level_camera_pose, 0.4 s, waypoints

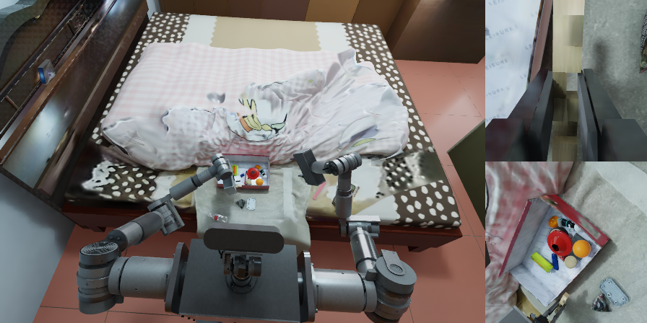R 270 991 639, -23 82 53, 45 57 -68, 80. L -25 1186 638, 21 97 9, 18 5 -98, 10. Camera 1263, 2 83 56, 100 -2 0
R567748410477582553545557432080 L494796410521597509518505402010

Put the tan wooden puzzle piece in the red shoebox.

R567748409477582553546557432080 L496790419524596511509510401000
